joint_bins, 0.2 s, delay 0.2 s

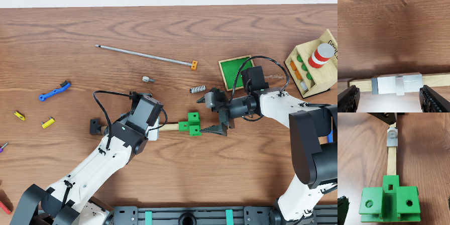R joints 12 109 54 -20 -64 -73, 300 -41 79, -6 90 -44, 100 6 -1, 93. L joints -31 80 41 -27 -16 -22, 281 145 83, 48 6 -87, -5 -99 -9, 55. Camera 22 31 905, 33 3 -94, 0 -100 -4

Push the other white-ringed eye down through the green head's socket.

128 128 128 128 128 128 255 154 174 181 88 163 207 153
